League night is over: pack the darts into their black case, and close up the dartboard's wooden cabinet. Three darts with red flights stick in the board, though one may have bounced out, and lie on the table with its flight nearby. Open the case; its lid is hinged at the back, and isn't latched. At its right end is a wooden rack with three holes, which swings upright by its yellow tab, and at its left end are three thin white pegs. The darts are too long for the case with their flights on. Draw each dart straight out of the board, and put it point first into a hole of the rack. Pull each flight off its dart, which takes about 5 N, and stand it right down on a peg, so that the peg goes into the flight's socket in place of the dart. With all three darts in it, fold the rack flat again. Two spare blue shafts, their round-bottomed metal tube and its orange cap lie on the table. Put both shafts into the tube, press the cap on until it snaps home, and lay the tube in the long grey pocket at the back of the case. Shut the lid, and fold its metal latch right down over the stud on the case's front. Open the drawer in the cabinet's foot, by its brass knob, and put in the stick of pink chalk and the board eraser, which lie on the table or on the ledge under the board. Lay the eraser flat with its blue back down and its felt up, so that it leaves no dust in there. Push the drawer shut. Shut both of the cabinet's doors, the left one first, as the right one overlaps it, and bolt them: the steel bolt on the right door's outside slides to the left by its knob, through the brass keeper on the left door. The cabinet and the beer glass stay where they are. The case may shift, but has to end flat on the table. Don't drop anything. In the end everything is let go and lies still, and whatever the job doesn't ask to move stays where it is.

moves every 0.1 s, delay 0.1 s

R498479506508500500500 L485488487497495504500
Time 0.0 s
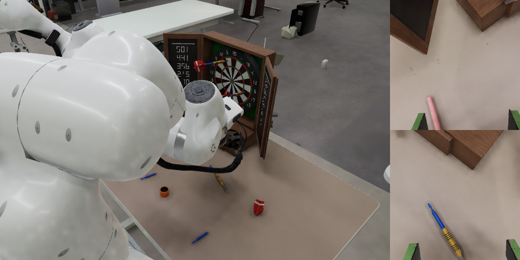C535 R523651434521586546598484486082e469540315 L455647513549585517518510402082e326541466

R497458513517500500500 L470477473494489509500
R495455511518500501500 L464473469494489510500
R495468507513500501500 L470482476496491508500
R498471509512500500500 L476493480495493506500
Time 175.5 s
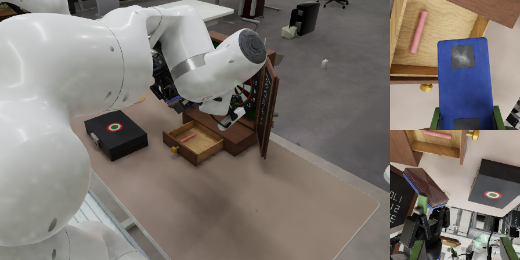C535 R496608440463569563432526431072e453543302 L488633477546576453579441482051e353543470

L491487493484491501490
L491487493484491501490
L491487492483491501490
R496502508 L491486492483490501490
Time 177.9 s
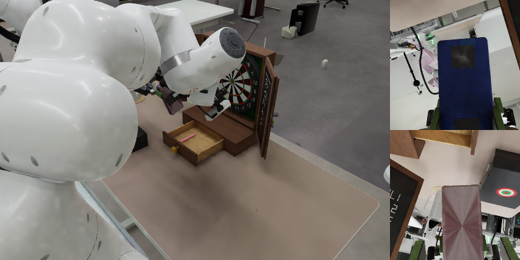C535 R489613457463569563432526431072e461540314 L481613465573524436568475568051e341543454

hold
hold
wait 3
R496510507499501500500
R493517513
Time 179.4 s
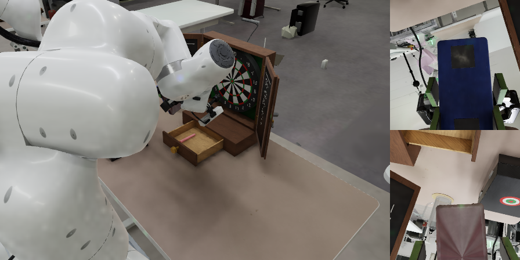C535 R485622464464570562432525432072e465540321 L481613464573524436568474569051e341543453

R497506507
R497505507
R498504506
R499502504501500500460
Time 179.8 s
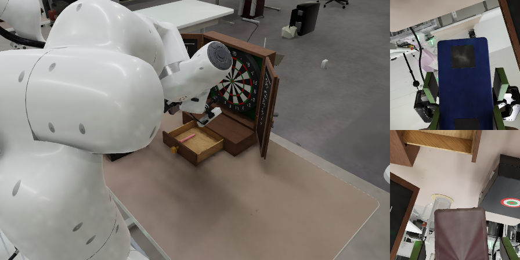C535 R484624466464570562432525432072e466540323 L481613465573524436568474569051e341543453

R500501503501500500460
R500500502500499501460
R499500501500499501460
R499500501500499501460
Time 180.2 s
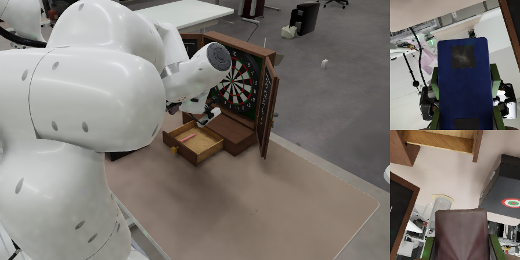C535 R484624466464569562432526432051e466540323 L481613465573524436568475569051e341543453

R499500501500500500460
R499500501500500500460
R499500501500500500460
R499500501500500500460 L501500499500500500521
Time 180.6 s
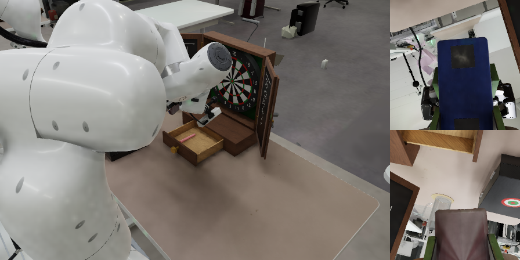C535 R484624466464569562432526432049e466540324 L481613465573524436568475569051e341543453

L501500499500500500521
L501500499500500500521
L500501502500500500514
R502500500 L488498512500500500505
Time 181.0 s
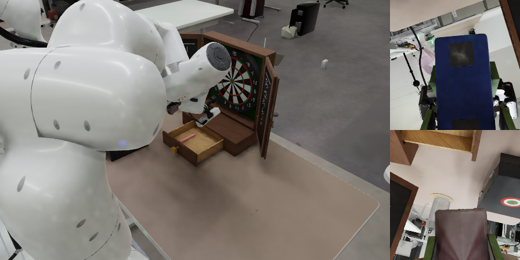C535 R483624467463569562432525431049e466540324 L481613464573524436568474569070e340543453

L477494521501501500500
L470492525
L481495514501501501500
L487499512509504500500
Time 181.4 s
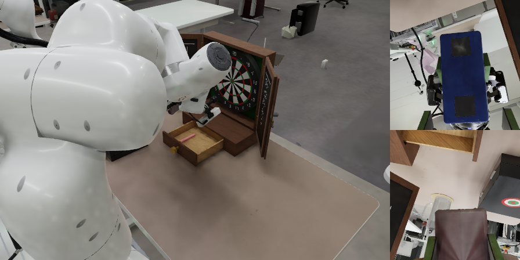C535 R484624467464569562432525432049e467540324 L473610472573524436568473568072e338543450

L486500516516507499500
R511493497500498498490 L485499523518507499460
R522486495499496495490 L487501519517508498460
R521493498497492491490 L491502517517508499460
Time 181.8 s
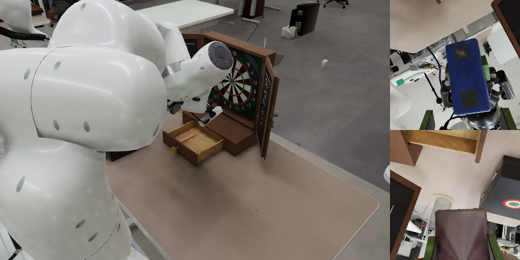C535 R487623466464570562434528431049e467540324 L468610479568537437573458554064e337544448

R512507503496489487490 L491501518517507499460
R507516507496488485490 L491501519517507499460
R510513506497488485490 L491502518517508499460e498499503
R511510504496488485490 L493501520518508499469e498499504
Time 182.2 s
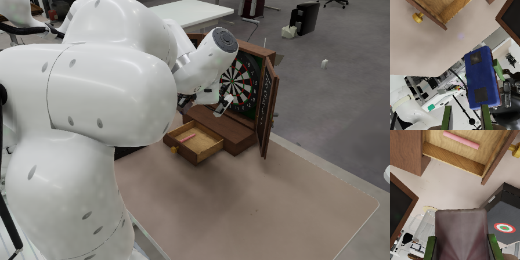C535 R492625467469579553452536420049e470540327 L464611486562552441577445533027e338544448

R509511504496488485490 L494501521517507498478
R509512506496488485490 L495503520517507498487
R510512505497489485490 L494503520518507499500
R510513505497489485490 L494502521518507499500
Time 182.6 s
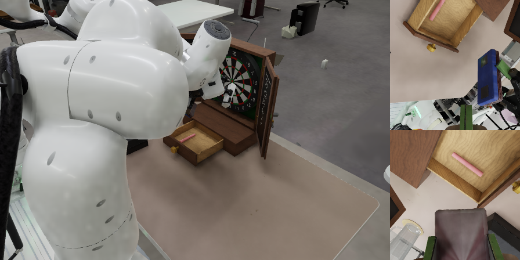C535 R496630469479587545476540411049e473541332 L462612495558564450577437509001e337544449

R509513505497488485490 L495502520518507499500
R509512505497488485490 L495503521517507499500
R510512505497489485490 L496502520518507499500
R509513504497489485490 L496501521518508498500
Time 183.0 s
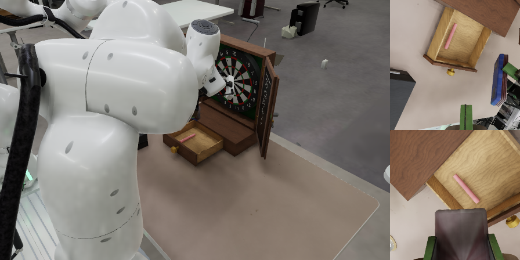C535 R500635470491592538502539408049e476542336 L460612503555575462575436483001e338544447

R508513505496489485490 L497502521518507498500
R509512505497489485490 L497502521517507499500
R509512505497489485490 L498502521518507499500
R508513504497488484490 L498502521518507498500
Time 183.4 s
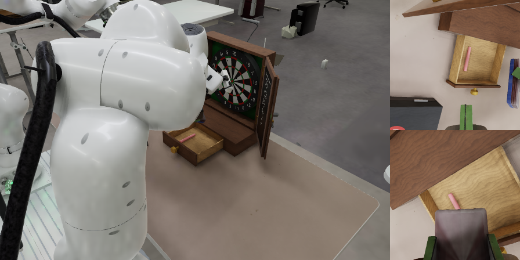C535 R503641472505594534527531409049e478544340 L459612512553581477570442458001e338545445

R508513505497489484490 L498502521518507498500
R508512505498489485490 L498503521517507499500
R509513504497489485490 L500502521518507499500e497500500
R509514504497489485490 L500502522518507498500
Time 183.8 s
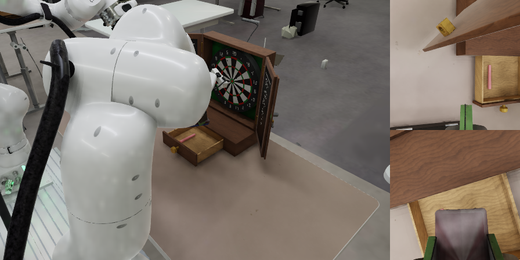C535 R506646473521593532549519415049e480545344 L459613521554584493563454437001e338545443

R508514505498489484490 L501503521517507498500
R509521506498490486490 L502503521517507498500
R510529506498491487490 L504502521518507498500
R507520505499495493490 L505502520518507498500
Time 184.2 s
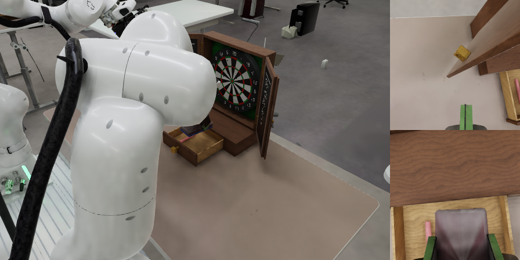C535 R509654475534588532565503424049e482547348 L459613530557582509554471421001e337545443

R504504503 L505502520517507499500
R501493500 L509502523517507498500
R500497498 L512503524518507498500
L508503515510504499500
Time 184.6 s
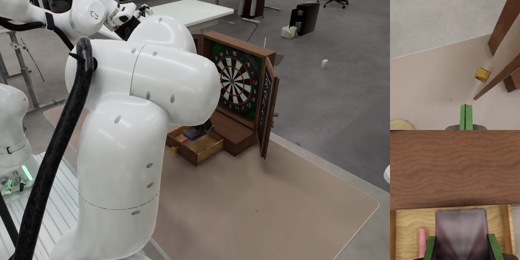C535 R510657476537587533567500426049e483549351 L462613539560576523544493411001e338544446

L510502508503501500500
L513498507
L516500510501500500500
L513502510
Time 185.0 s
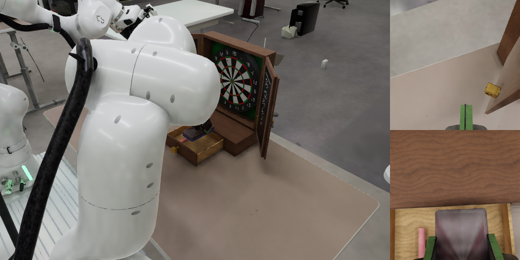C535 R510657476537587533567500426049e483549351 L467614543561574527542498409001e341543451

L510501506501501500500
L508500504
L507500505
L507500505501500500500
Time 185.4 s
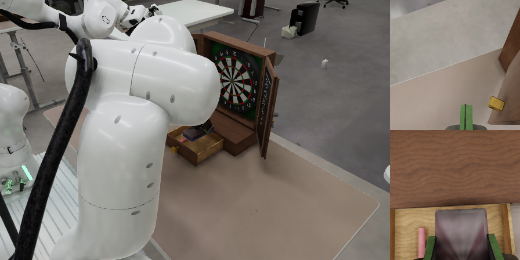C535 R510657476537587533567500426049e483549351 L470614545562574527541499409001e344543455

L507501505
L507501505
L504501504
L502500501
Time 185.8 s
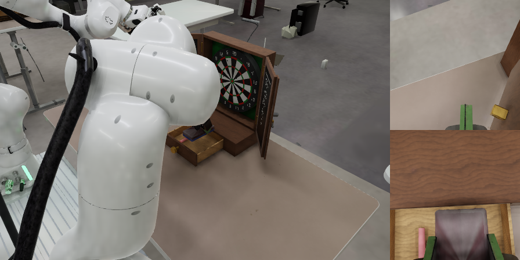C535 R510657476537587533567500426049e483549351 L473614547562574527541499409001e346542458

hold
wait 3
R499511500
R498522500
R499531501
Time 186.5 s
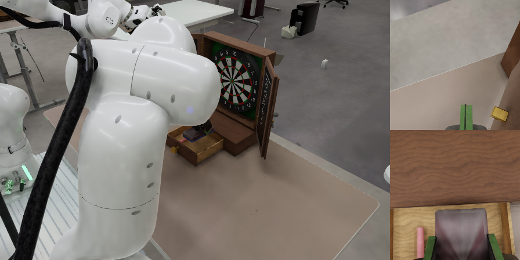C535 R510660475537587533567500425049e484549351 L473614546562574527541499409001e346542458

R501531503
R501522503
R499516503
R500506502501500500514
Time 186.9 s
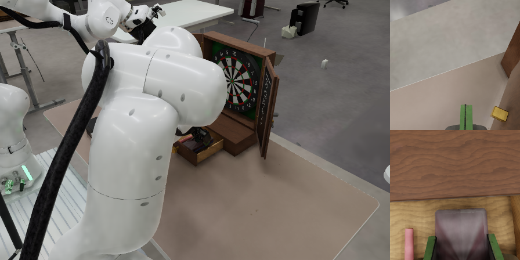C535 R509671475537587533567500425049e487552357 L473614546562574527541499409001e346542458

R501502502501499500513
R500501501500499500513
R500502501500500500507
R500487500
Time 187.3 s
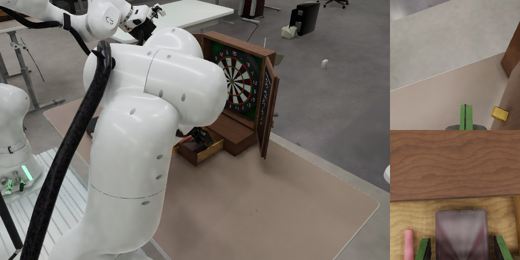C535 R510672476537587533567500426062e486552357 L473614546562574527541499409001e346542458

R500471500
R499460499
R498464498
R499484499
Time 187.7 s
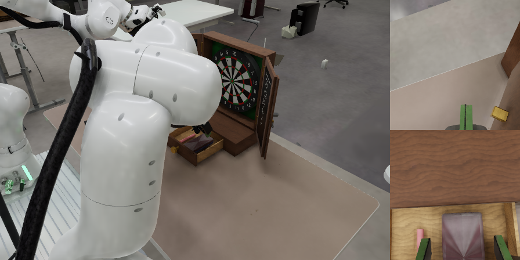C535 R509659476538586534567500425062e484549352 L473614546562574527541499409001e346542458

R501497499
R500504500
hold
hold
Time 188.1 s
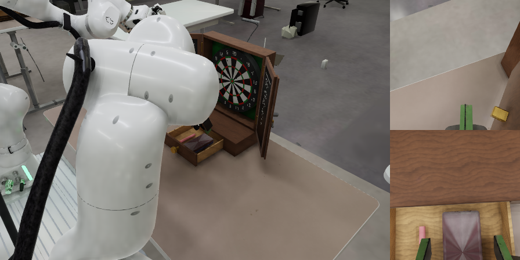C535 R509657476537587533567500425062e483548350 L473614546562574527541499409001e346542458

hold
hold
R491501489498499503460
R482501476495500505460
R477500467494500506460
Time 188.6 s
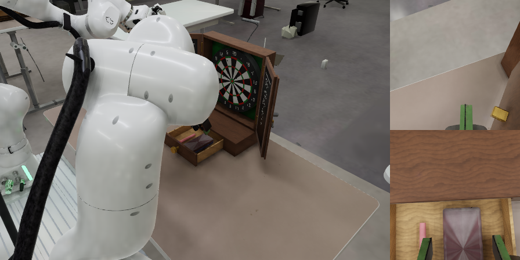C535 R506658472534589531567501426049e481547348 L473614546562574527541499409001e346542458

R477499468494500506460
R478501470494500507461
R479501470494500507470
R479504470494500506480
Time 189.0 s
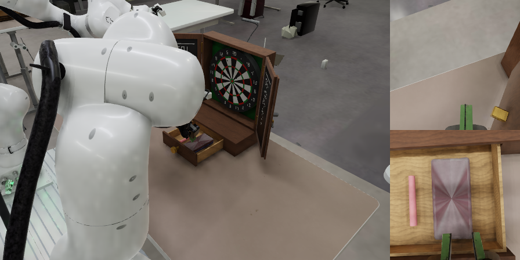C535 R498658461527593524567500426016e477544341 L473614546562574527541499409001e346542458

R479509470494500506489
R482509476495500505500
R493518490498500503500
R502528500
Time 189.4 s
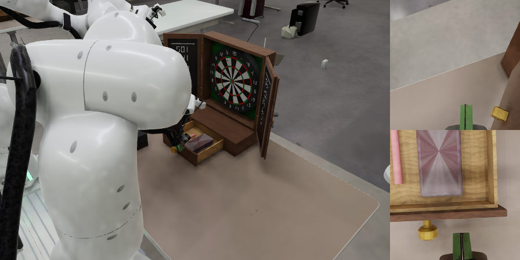C535 R490661451520597517567499426000e473543337 L473614546562574527541499409001e346542458

R505525504
R511510510
R516495515
R523499520
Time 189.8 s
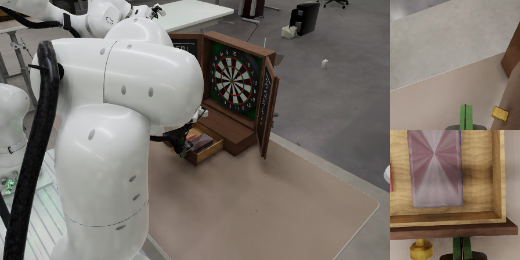C535 R493668453519597518567500426000e478545343 L473614546562574527541499409001e346542458

R527503524
R520501517
R519499516
R521499519
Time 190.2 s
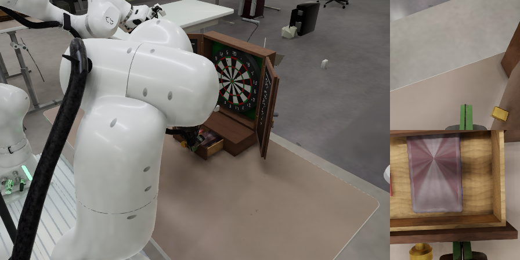C535 R502669461519597517567500426000e483548349 L473614546562574527541499409001e346542458

R522500519
R519501517
R515499513
R516498514
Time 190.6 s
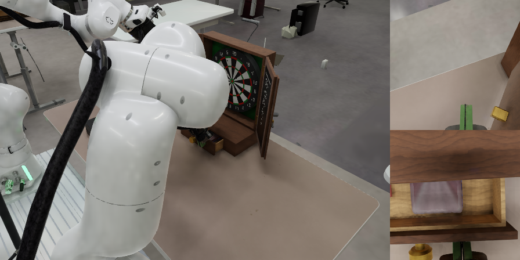C535 R510669468519597517567500426000e487551354 L473614546562574527541499409001e346542458

R514500512
R508501507
R506500505
R506500505
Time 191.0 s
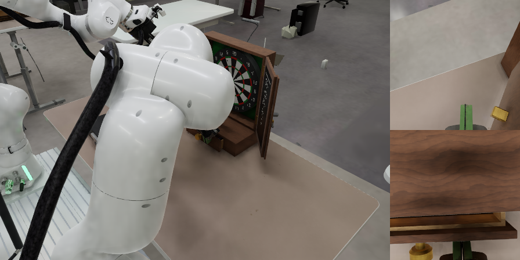C535 R515669472519597517567500426000e490553357 L473614546562574527541499409001e346542458

R507500506
R506500505
R504500503
R503500502
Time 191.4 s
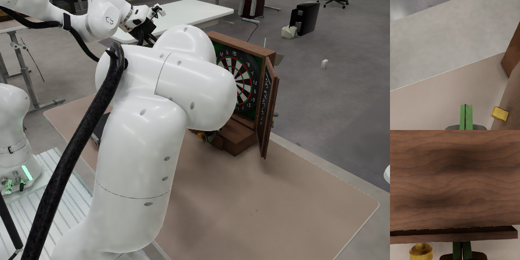C535 R517669474519597517567500426000e491554358 L473614546562574527541499409001e346542458

R504500503
R504500503
R504500503
R504499503
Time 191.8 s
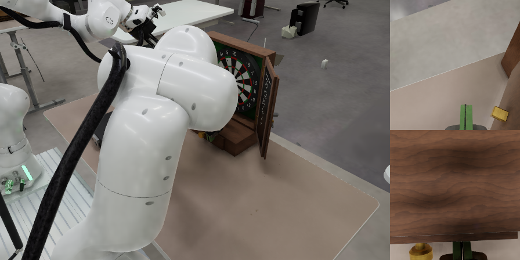C535 R518669475519597517567500426000e491555358 L473614546562574527541499409001e346542458

R504499503
R504499503
R504499503
R504499503
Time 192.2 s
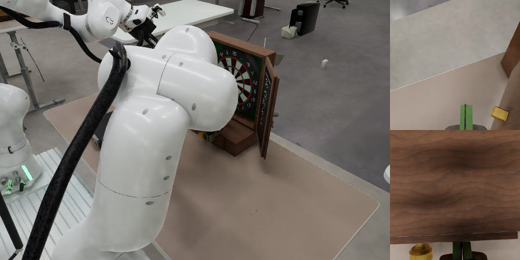C535 R518669475519597517567500426000e491554358 L473614546562574527541499409001e346542458

R504499503
R504499503
R504499503
R504499503
R504499503
R504499503
R504499503
R504499503
R504499503
R502490492 L502500492
R501480480502499499500 L504500484
R498474472502498498500 L505500480
R501479470503497498500 L504499480
R508483474504497497500 L506499476
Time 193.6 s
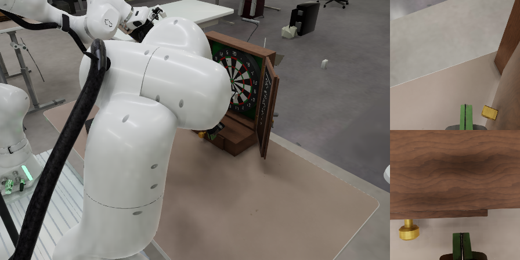C535 R518660466521596520569500428000e486548348 L474614540561574528541500409001e345543454

R516483474505496497500 L507500473
R514481474505496496500 L508501470
R514481475505496497500 L510501468
R517482476505496496500 L510500467
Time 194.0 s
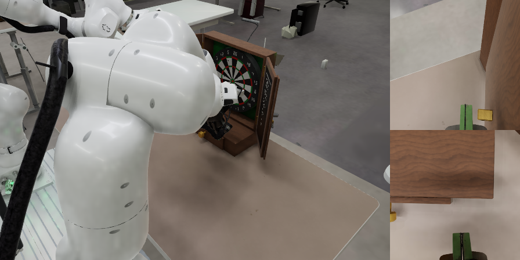C535 R524653458525593527572501431000e480544339 L476614530561574527541499409001e344544449

R517482477505496497500 L513499470
R518481478505496497500 L516499473
R518481478505496497500 L518499474
R519481479505496496500 L522499477
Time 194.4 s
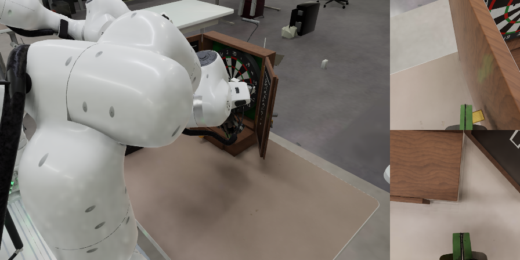C535 R532645449528589535576501436000e474541329 L482614516562574527541499409001e344546444

R519481479505496496500 L525499479
R519481480505496497500 L527499480
R519481482505496497500 L529499483
R520480483505496497500 L531499485e519500511
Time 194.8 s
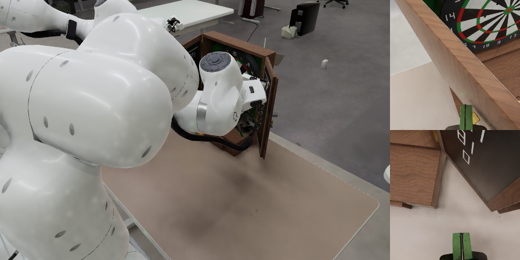C535 R542636440531584544581501441000e469540320 L493614506561574528541500409001e350547443

R521480483505496497500 L532499486e520500512
R521480484505496497500 L534498491
R521480486506496497500 L535499494
R522481487505496497500 L535499495
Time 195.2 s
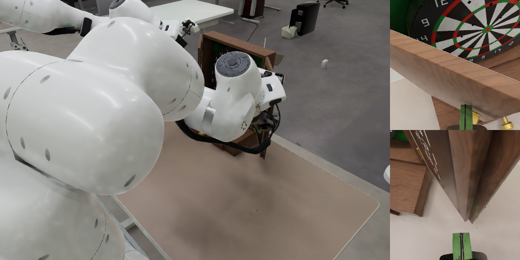C535 R551628434533580551583501445000e469540314 L504614503561574528541500409001e358548445

R522481490504496497500 L535498499
R524479494504497497500 L535497503
R523480496504497498500 L533497506
R513489497502498499500 L521497502
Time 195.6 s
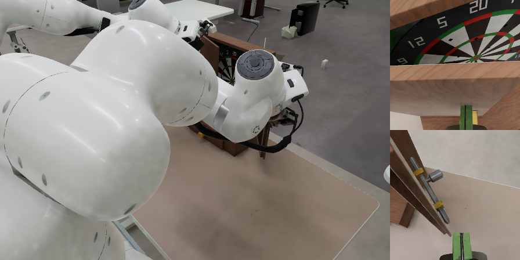C535 R562620430535574557586499449000e471540310 L518615503561574528541500409001e369552448

R508494505 L512497499
R508494511 L507497499
R511493513 L507497501
R508495510 L507497502
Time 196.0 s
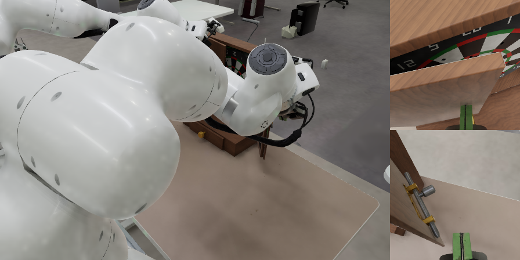C535 R567616433535573558586499450000e473540311 L522615504561574527541500409001e374554448

R505496507 L505496500
R505497505 L505496500
R505498505 L504496500
R504498505 L504497500
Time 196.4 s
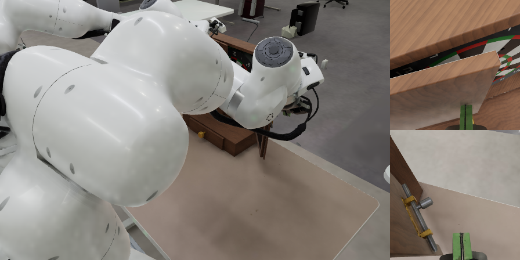C535 R569614435535574558586499450000e475540314 L524615504561574527541500409001e375555448

R502498504 L503497500
R501499502 L504497500
L504497501
L504496501
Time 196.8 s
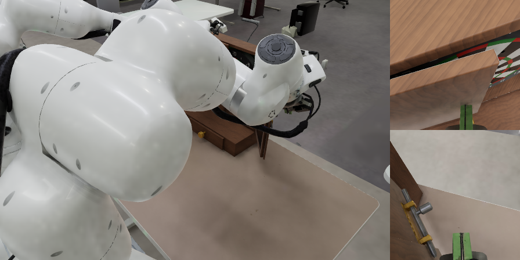C535 R570614437535574558586499450000e476540315 L525615504561574528541500409001e376555448

L504496501
L503496501
L502497500
L501497499
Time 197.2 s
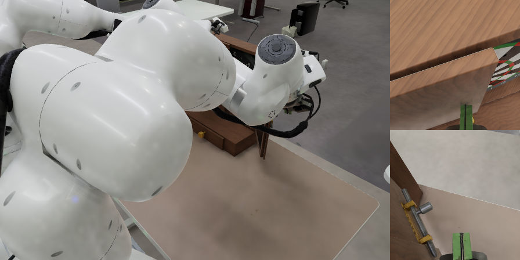C535 R570614437534574558586499450000e476540315 L525615505561574528541500409001e377556449

L502497499
L502497499
L501497500
hold
hold
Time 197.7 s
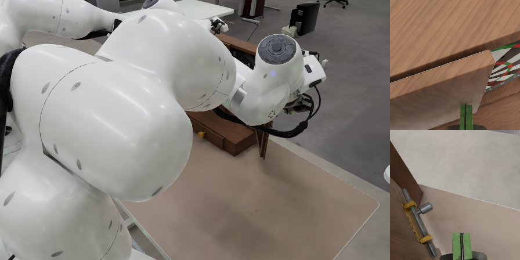C535 R570614437534574558587500450000e476540315 L526614505562574527541500409001e376556448

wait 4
R492500502 L486499494501500499540
R485500505 L472499488501501499540
R481500506 L462500483500501499540
R482499504 L462498494500502498540
